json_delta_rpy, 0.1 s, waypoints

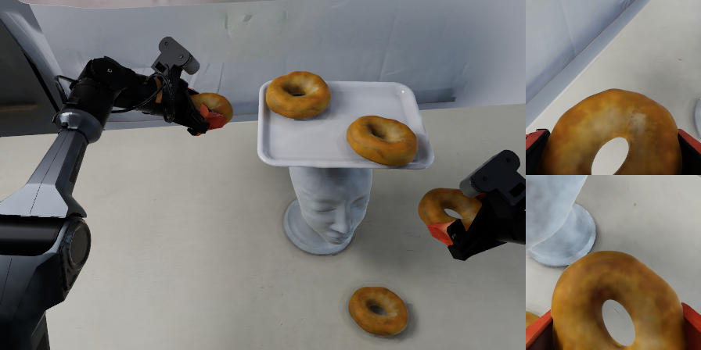R 287 -292 199, 59 27 -76, 52 -85 10, 80. L 542 95 213, 42 -64 -65, -82 -57 2, 82. Camera -17 33 727, 61 -5 -79, -8 -100 0

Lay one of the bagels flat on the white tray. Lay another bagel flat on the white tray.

{"right": {"position": {"x": 38.6, "y": -30.6, "z": 72.1}, "rotation": {"roll": 3.0, "pitch": -2.8, "yaw": -9.9}, "grip": 0.74}, "left": {"position": {"x": -40.6, "y": -10.7, "z": 75.0}, "rotation": {"roll": 1.6, "pitch": -1.5, "yaw": 0.8}, "grip": 0.75}}
